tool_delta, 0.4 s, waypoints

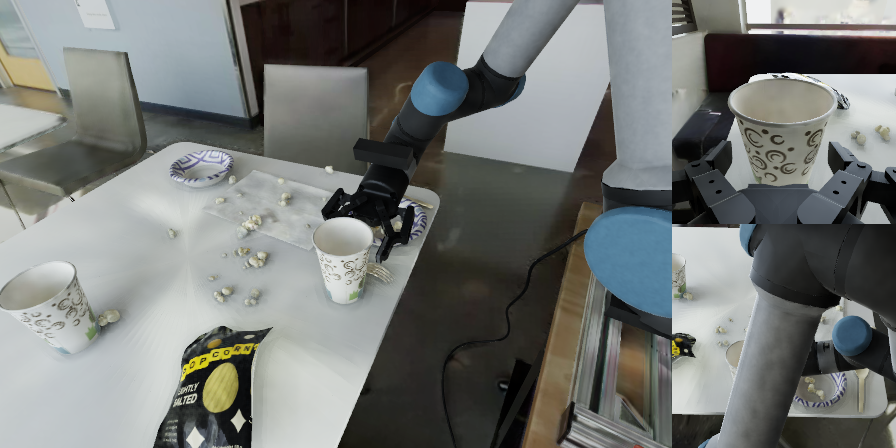R 8 387 433, -44 31 -84, -89 0 46, 85. Camera 457, -3 62 79, 100 4 0

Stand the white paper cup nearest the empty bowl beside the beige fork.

R503501474500500500501
